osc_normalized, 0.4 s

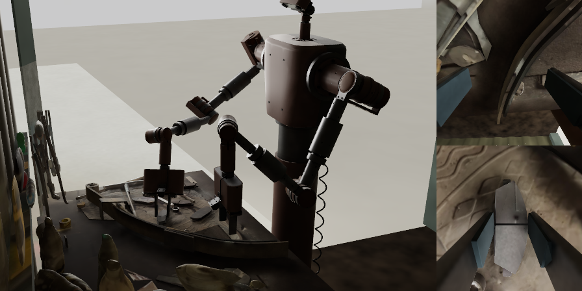R 574 66 23, 20 45 -87, 91 -40 0, 35. L 453 400 132, -1 -1 -100, -3 -100 1, 78. Camera 956 1670 880, -33 -88 -34, -94 35 0

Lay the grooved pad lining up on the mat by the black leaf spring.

[-0.001, -0.002, -0.009, -0.009, 0.005, 0.002, 0.39, 0.000, 0.000, 0.000, 0.000, 0.000, 0.000, -1.00]
